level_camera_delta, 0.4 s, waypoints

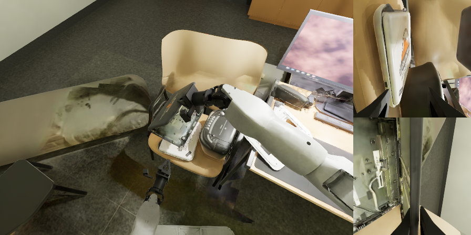R 10 590 466, -69 61 38, -54 -79 30, 10. L -55 909 299, 33 10 94, 11 -99 6, 44. Base. Camera 718, -1 84 54, 100 1 0

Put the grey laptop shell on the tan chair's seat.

R501524500500500500490 L500523500500500500499 B500500500
